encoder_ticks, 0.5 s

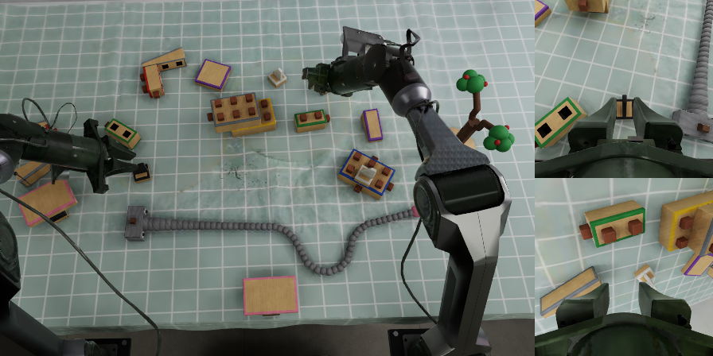R joints 11 124 -101 26 45 -2, 521 -135 89, 42 37 -83, -6 92 39, 32. L joints 14 109 -68 -47 65 -65, 367 244 71, 16 -63 -76, -97 -24 0, 19. Camera 3 -12 856, 38 -1 -93, -3 -100 0
2170,3463,897,2345,2559,2020,32,2206,3286,1275,1514,2783,1314,19

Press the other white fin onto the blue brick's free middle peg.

2222,3532,780,2295,2522,1830,32,2206,3286,1275,1514,2783,1314,19
